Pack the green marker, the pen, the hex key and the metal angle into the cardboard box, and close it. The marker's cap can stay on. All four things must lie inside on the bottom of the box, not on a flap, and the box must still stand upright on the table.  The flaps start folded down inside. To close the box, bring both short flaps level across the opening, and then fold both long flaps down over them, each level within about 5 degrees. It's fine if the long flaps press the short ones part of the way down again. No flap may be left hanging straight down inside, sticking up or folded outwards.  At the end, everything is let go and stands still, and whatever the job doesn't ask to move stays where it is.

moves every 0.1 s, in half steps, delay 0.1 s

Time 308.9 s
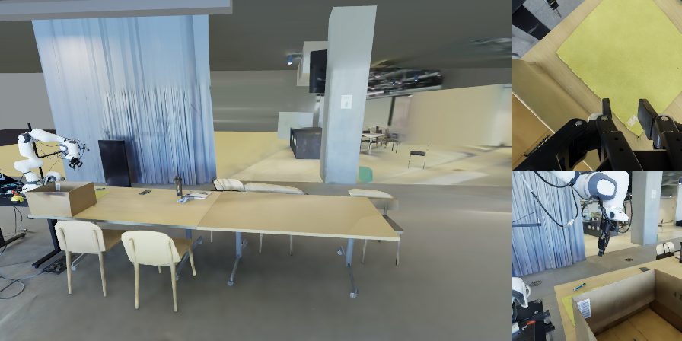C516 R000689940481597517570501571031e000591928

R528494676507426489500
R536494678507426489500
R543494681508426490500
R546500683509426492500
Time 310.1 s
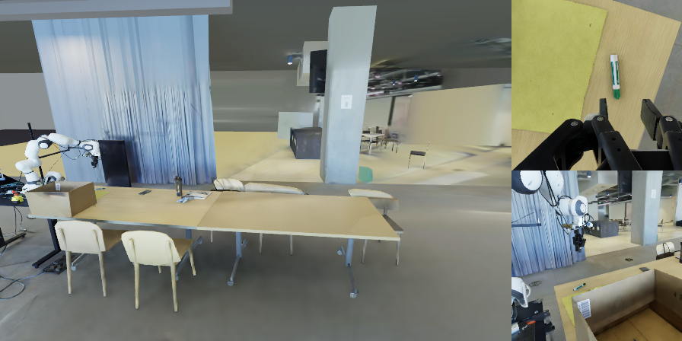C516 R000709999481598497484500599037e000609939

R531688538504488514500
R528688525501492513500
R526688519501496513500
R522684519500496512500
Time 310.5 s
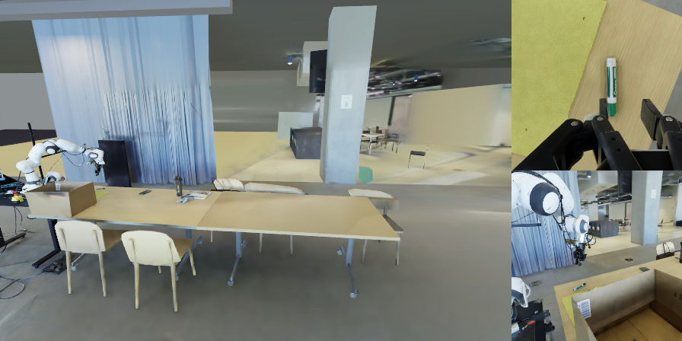C516 R000737999474596494479501598037e000624944

R519682519499498510500
R512658516500498507500
R508636514
R512588511
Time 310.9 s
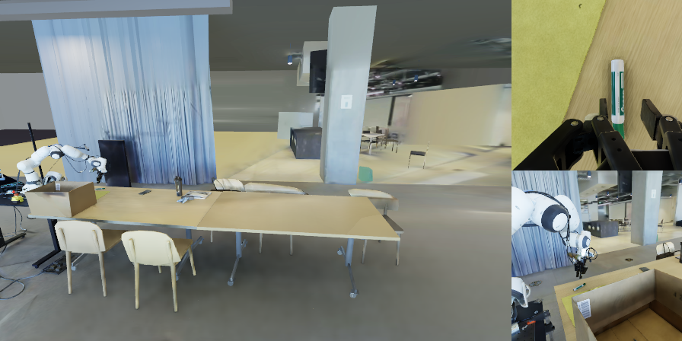C516 R000761999470595492478501598037e000636947

R518546510
R522516510
R524504508
R521504508
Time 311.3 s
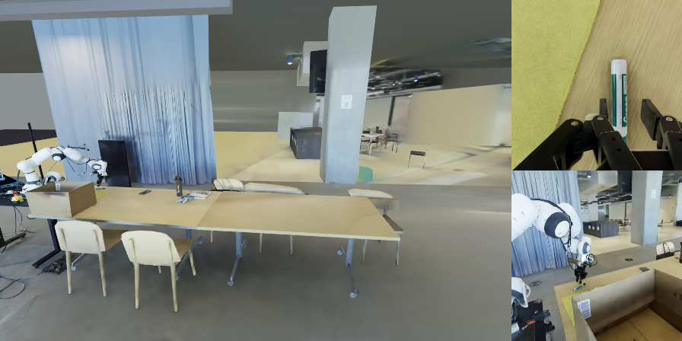C516 R000766999469595493478501598037e000641949

R519506507
R513508506
R509510504
R504510500
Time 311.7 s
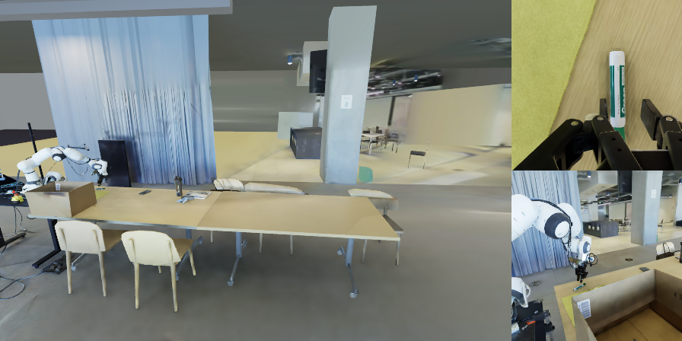C516 R000766999471595493479500598037e000642949

R502506499
hold
R498496497
R498494497
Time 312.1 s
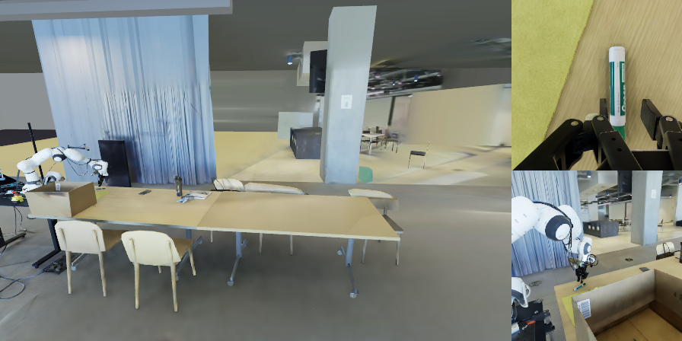C516 R000768999470595494478500598037e000644950

R496494498
R496494498
R497496499
R497496499
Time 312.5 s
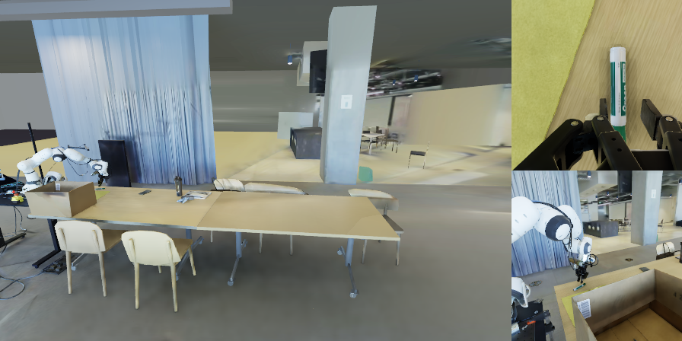C516 R000767999470595493478500598037e000644950

R497496499
R497496499
R497496499
R497496499
R497496499
R497496499
R497498499
R496498498
hold
R496500498
R496518498
R496534498501498502500
R496542498
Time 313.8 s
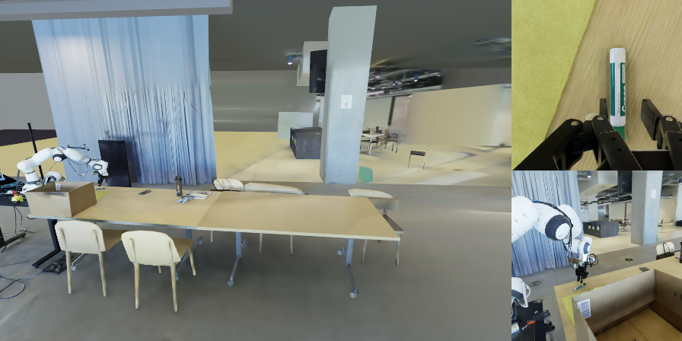C516 R000767999469595493478500598037e000644950

R499548498
R500548500
R502548503
R503544505
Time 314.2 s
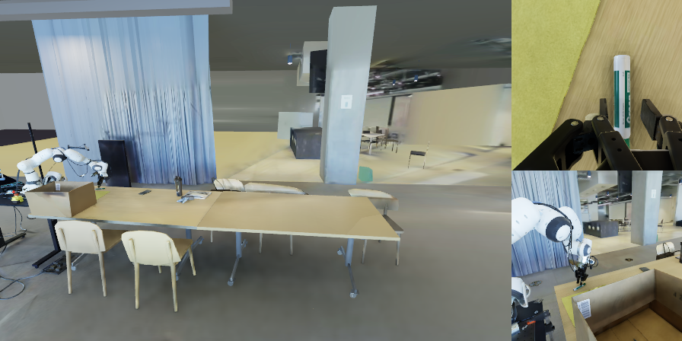C516 R000771999468594492477501597037e000645950

R506544506504498495500
R507536507504498495500
R509530506
R510522505
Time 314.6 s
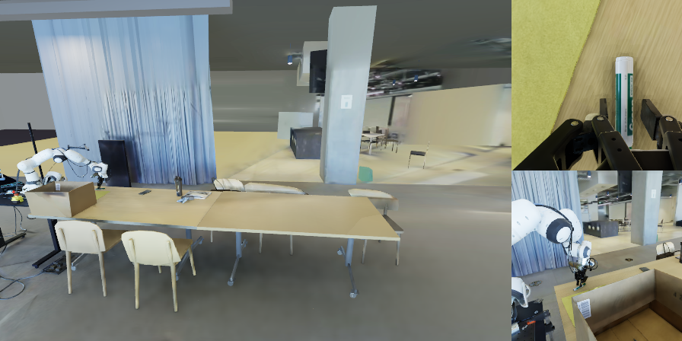C516 R000774999468594492477501597037e000647950

R511520507
R511520507
R511520507
R508518505
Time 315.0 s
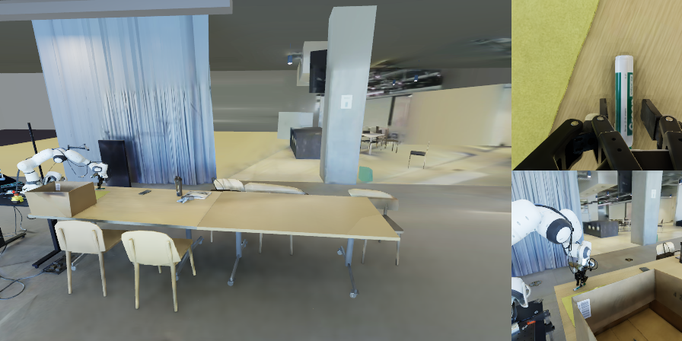C516 R000775999469595492477500597037e000647950

R505514504
R504508502
R504502502
R504498502
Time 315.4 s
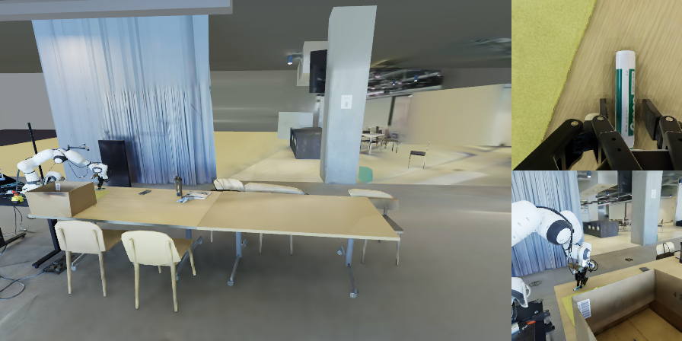C516 R000777999470595493476499597037e000648950

R504496502
R504496502
R503496501
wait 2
R500498500498500501463
